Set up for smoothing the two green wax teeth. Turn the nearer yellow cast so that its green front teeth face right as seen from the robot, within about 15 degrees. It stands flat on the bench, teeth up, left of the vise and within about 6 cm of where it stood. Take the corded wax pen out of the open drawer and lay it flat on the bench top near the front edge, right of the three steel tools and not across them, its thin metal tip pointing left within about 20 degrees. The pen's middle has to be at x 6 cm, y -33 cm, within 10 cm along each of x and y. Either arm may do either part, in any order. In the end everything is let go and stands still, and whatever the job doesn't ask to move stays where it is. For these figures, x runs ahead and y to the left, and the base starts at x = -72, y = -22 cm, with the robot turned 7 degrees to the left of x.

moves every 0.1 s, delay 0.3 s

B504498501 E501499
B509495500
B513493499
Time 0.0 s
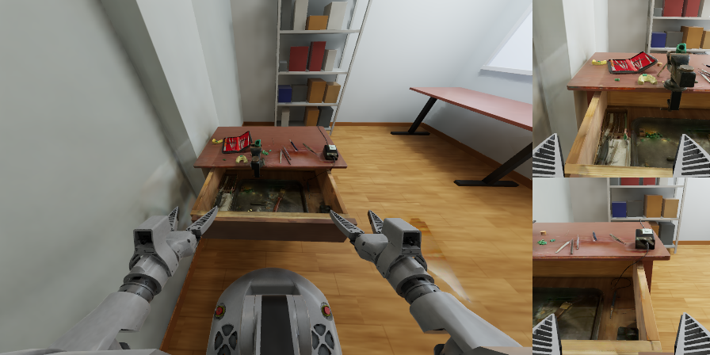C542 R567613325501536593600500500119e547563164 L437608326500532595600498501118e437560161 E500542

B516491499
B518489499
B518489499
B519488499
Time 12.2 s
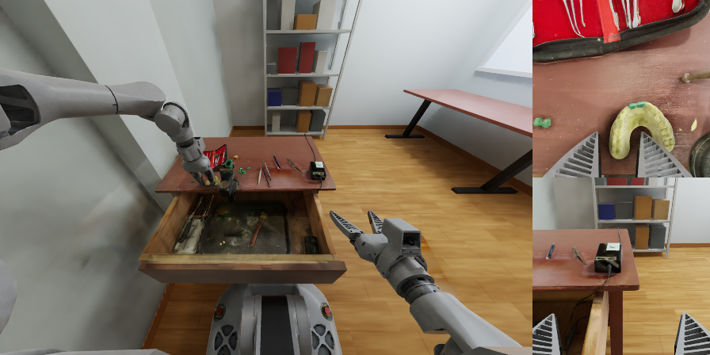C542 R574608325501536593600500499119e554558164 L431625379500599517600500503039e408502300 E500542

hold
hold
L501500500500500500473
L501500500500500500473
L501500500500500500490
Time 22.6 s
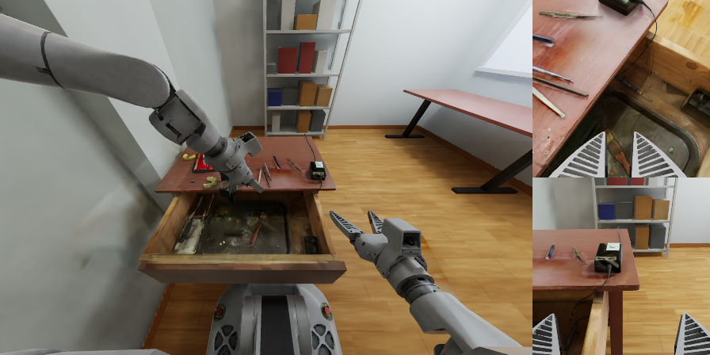C542 R574608325501536593600500499119e554558164 L498601347539587531557504418025e405480284 E500542

L525520498501491497500
L529528493500490496500
L520519494500494497500
L517521496499493498495
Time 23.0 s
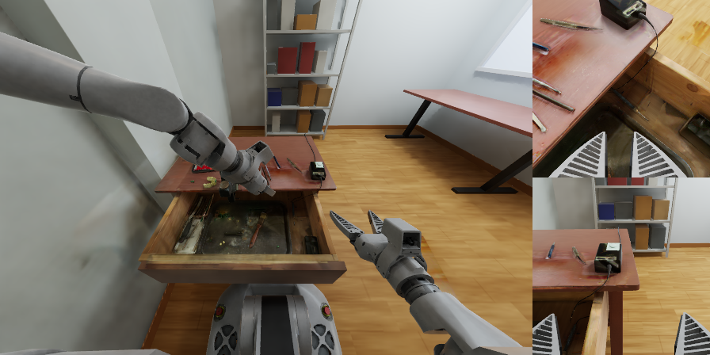C542 R574608325501536593600500499119e554558164 L508605347540583539566503425025e408484291 E500542

L519526503500490498495
L522532502500489498500
L514523499499493499500
L512525500499493499500
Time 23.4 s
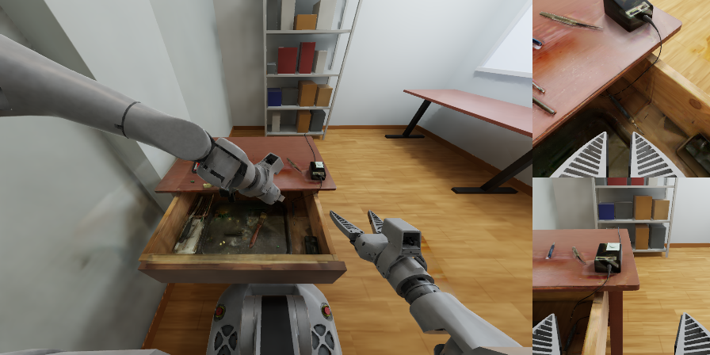C542 R574608325501536593600500499119e554558164 L517613347539581545575501433021e416492301 E500542

L512529508500489500500
L515535507499488500500
L510525502499493500500
L508525503499493500500e532511510
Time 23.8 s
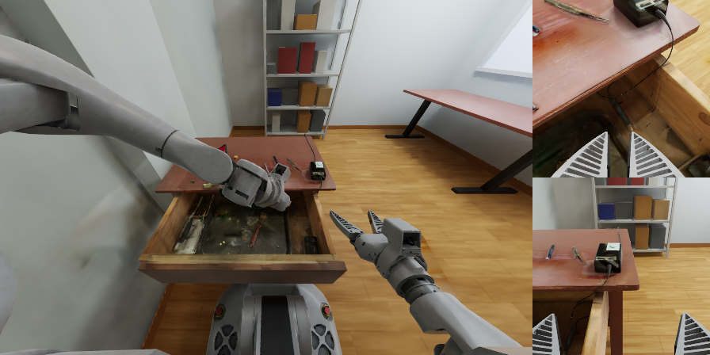C542 R574608325501536593600500499119e554558164 L523623350534579550583501444020e426501310 E500542

L509529510500490500500e541515510
L513532511500489500500
L508524504499493500500
L508525504499492500500e532515502
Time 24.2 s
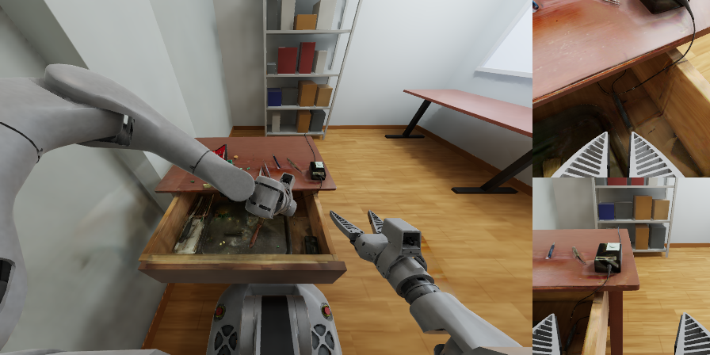C542 R574608325501536593600500499119e554558164 L526632352528580553589500454020e437510316 E500542

L508530510500489501500e541519501
L513532511500489500500
L508523504499493500500
L507521503499493500500e529512496
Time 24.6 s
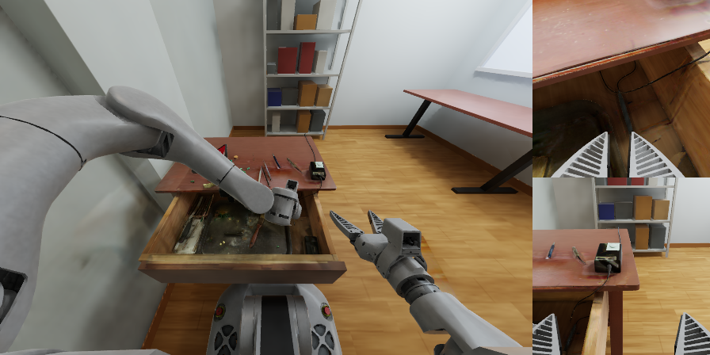C542 R574608325501536593600500499119e554558164 L531644357520580557595500468020e452518318 E500542

L506522506500492501500e534511494
L510519507501493500500
L507518504500494500500
L503516503499495501500
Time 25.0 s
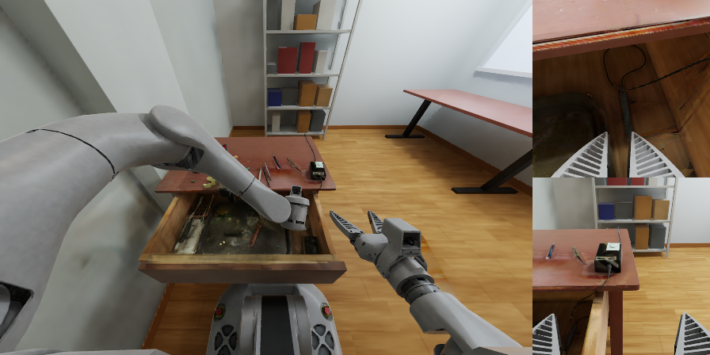C542 R574608325501536593600500499119e554558164 L534654360513580559598500480020e463526317 E500542

L502510501499497501500e521498494
L501509501500498500500e523494493
L504503506502498500500
L503503505
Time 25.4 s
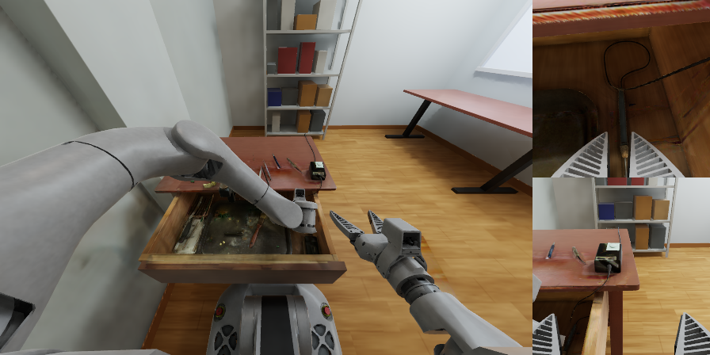C542 R574608325501536593600500499119e554558164 L536660362508580559599500487020e472531315 E500542

L500506502500498500500
L500507501499497500500e514498495
L500507501e516497493
L504501505501499500500
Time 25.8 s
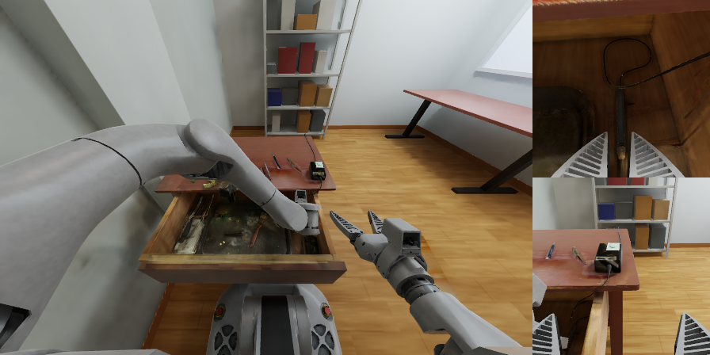C542 R574608325501536593600500499119e554558164 L538662363507579561599500490020e478530313 E500542

L500502504
L498502501
L497502500
L497502500
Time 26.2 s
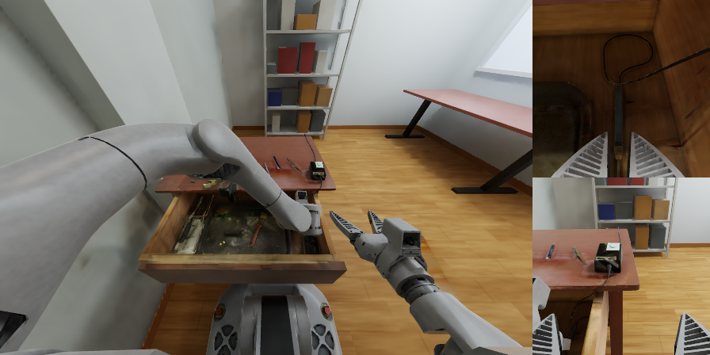C542 R574608325501536593600500499119e554558164 L539664364505580560600499492020e482530311 E500542

L497502500
L497502500
L498501500
hold
hold
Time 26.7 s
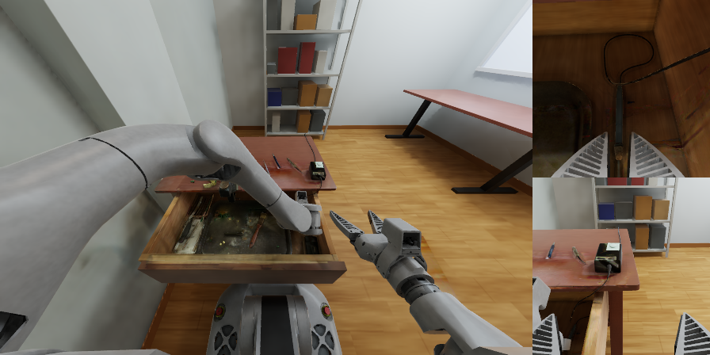C542 R574608325501536593600500499119e554558164 L539664364505580560600499493020e482531311 E500542

hold
L500502502
L500503504501500501500
L501504504
L501505502
L501505503501500500500
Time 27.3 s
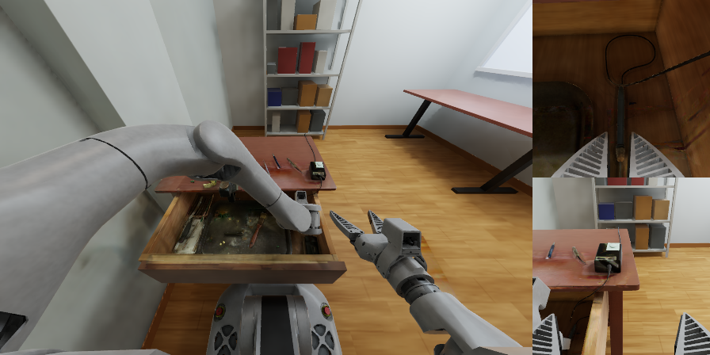C542 R574608325501536593600500499119e554558164 L538665365504579560600500493020e482531311 E500542

L501505503
L502502502
L502502503
L502503504e504501498
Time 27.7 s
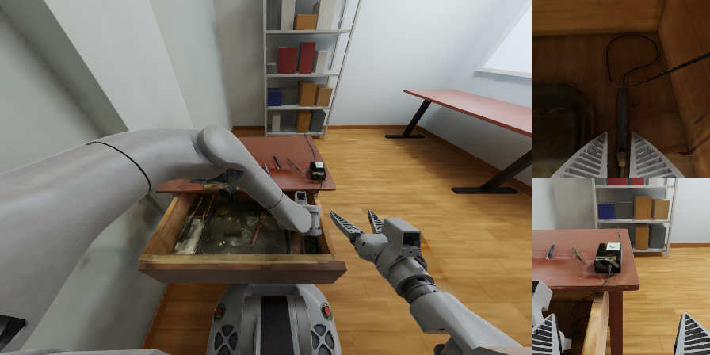C542 R574608325501536593600500499119e554558164 L538666366504579561600500494020e483533310 E500542

L502504504
L502503504
L501504503
L501506502
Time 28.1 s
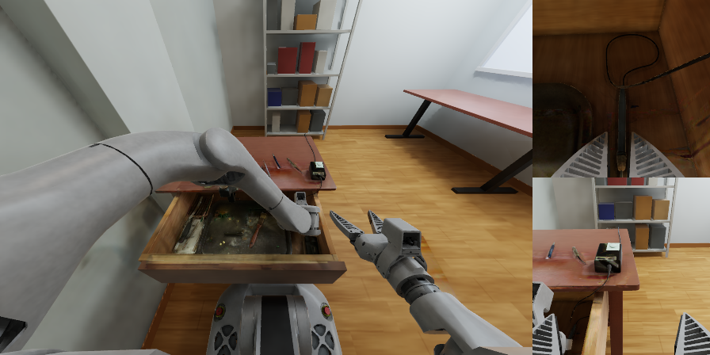C542 R574608325501536593600500499119e554558164 L538668367504579562600500494020e484534310 E500542

L501505501
L500504499
L500505499
L500505499
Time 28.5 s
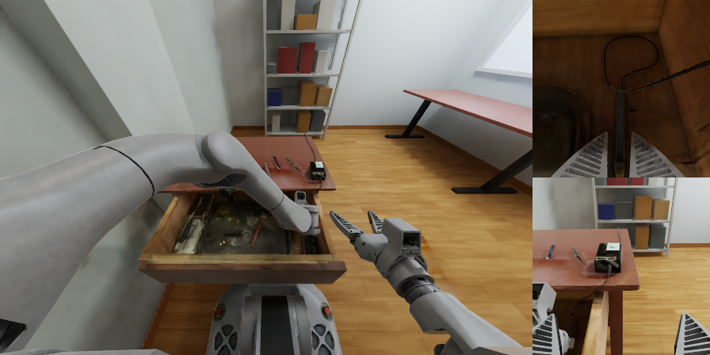C542 R574608325501536593600500499119e554558164 L539669369504578562600500493020e485535309 E500542

L500505499
L501505499
L501505500
L501505499
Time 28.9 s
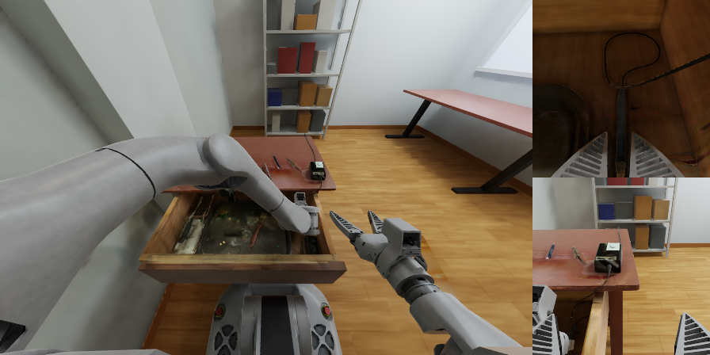C542 R574608325501536593600500499119e554558164 L538670369504579562600500494020e485536309 E500542

L500500500500500500500
L500500500
hold
hold
